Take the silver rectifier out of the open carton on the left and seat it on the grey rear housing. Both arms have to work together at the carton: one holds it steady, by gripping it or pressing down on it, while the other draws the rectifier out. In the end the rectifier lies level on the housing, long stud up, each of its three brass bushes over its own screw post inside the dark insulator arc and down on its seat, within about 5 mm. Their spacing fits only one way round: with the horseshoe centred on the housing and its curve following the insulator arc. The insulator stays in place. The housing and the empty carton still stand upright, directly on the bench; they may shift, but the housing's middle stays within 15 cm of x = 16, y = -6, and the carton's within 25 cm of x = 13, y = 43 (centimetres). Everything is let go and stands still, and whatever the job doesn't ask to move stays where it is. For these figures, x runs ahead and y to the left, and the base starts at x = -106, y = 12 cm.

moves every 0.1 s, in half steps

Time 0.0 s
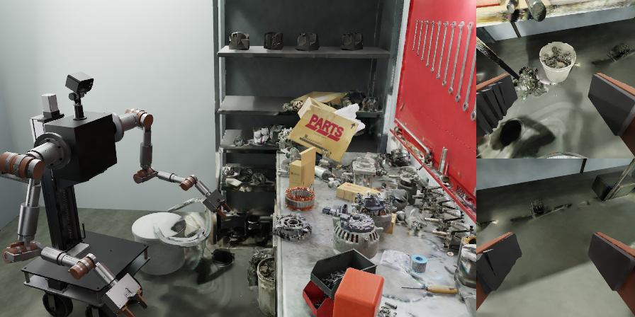C520 R402795593569568473464500407072e279749639 L484795809570567474466499406072e362748860 E500524

L503498503e501500504
R502496495 L513492512503502497500e506498511
R502496495 L524486525509506490500e512496521
R501498497 L536478538512506487500e516494532
L544470550515508484500e523490543
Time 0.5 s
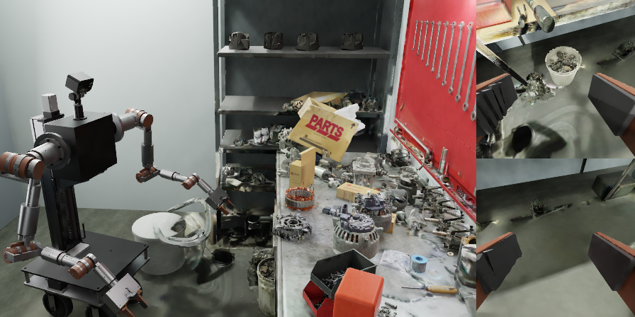C520 R402795593569568473464500407072e279749639 L490791816574563475462509408072e365747866 E500524

L554460559521512477500e529486553
L563450566524516474500e534480562
L569436570528518472500e541474570
L575422574533520468500e548466576
L577410574537522467500e549456580
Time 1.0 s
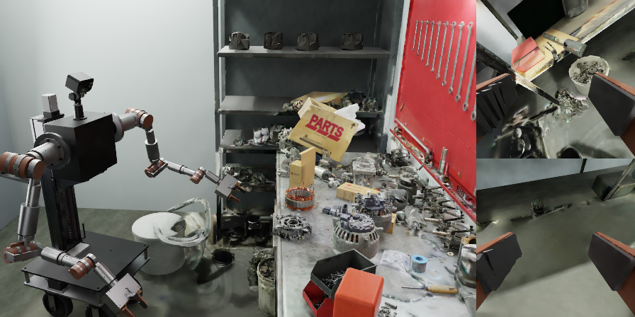C520 R402795593569568473464500407072e279749639 L509774834585547476454545423072e376739884 E500524

L579394573540524465500e555446584
L578382565543528462500e558436585
L574370555547530461500e560424584
L569356547551532459500e561412582
L561346532555534458500e561400577
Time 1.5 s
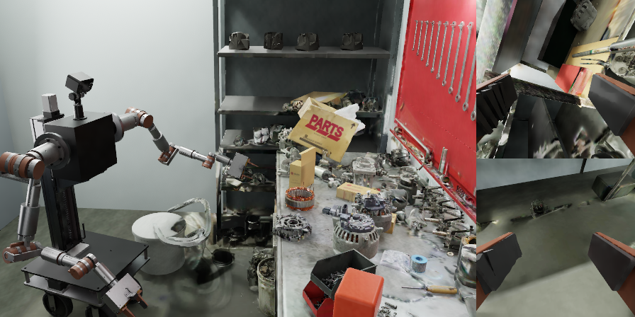C520 R402795593569568473464500407072e279749639 L528739848591526467463587468072e391719906 E500524

L553340516557536457500e563388570
L542338499557538457500e561378560
L532336482561540458500e560368550
L519340465565542456500e557358538
L505344451565544456500e553350527
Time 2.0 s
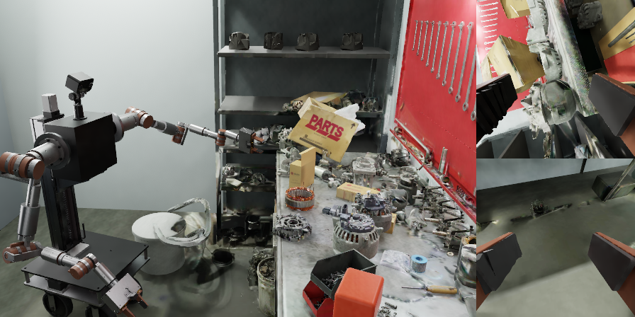C520 R402795593569568473464500407072e279749639 L536696844581516444503595532072e407685920 E500524

L490348433564548459500e552340513
L477362423565548458500e545340496
L466376415566548460500e538340481
L454392406567548462500e532340465
L444406403567550462500e524346450
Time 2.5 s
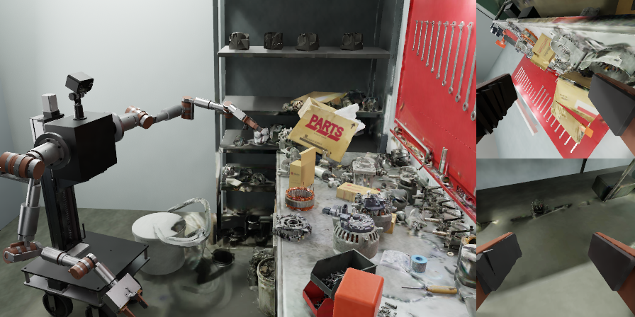C520 R402795593569568473464500407072e279749638 L526663821557533424558549565072e417642915 E500524

L433420401566552466500e518346435
L425436404565550469500e509356422
L421452408565552469500e501366412
L416464414563552474500e495376401
L414474419562550477500e488388394
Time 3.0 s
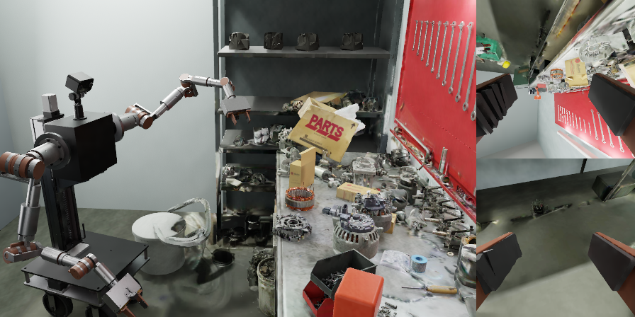C520 R402795593569568473464500407072e279749638 L504650797533567433592492537072e418606893 E500524

L409482423561550479500e481398387
L411492433558546483500e474412386
L414498441556544485500e469424383
L415502449555544488500e466436382
L417504456553542488500e462448386
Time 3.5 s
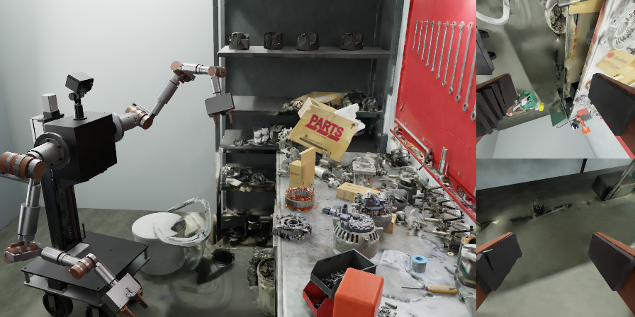C520 R402795593569568473464500407072e279749638 L480649781521592466595472483072e411585862 E500524

L419506462550538492500e459458391
L426508468547534493500e459470398
L430510473545532494500e459478402
L436508477540528498500e460484410
L442508481536524499500e463492420
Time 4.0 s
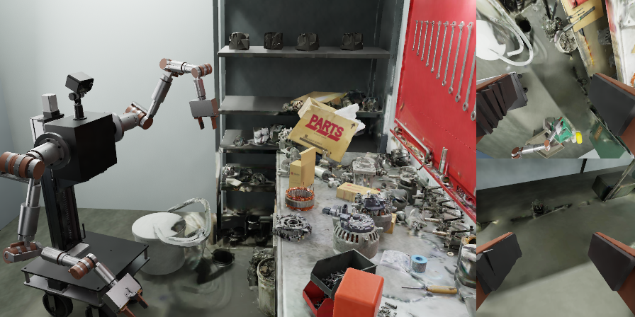C520 R402795593569568473464500407072e279749638 L461652774519598502582485445072e401578836 E500524

L448508486532520499500e465496430
L455506487527518498500e467498442
L464504490523514498500e473500452
L471504492519510499500e479502461
L479504495513508500500e486502473
